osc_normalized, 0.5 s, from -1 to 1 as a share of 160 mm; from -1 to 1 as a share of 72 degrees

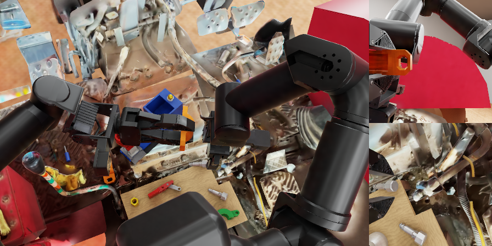R 330 -215 128, 6 9 -99, -90 43 -1, 35. L 323 -137 409, -44 -90 -4, -15 12 -98, 38. Camera 7 4 1167, 41 -16 -90, -38 -93 0

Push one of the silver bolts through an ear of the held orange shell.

[0.012, 0.028, -0.150, -0.035, 0.018, 0.003, 0.32, 0.000, 0.000, 0.000, 0.000, 0.000, 0.000, 1.00]
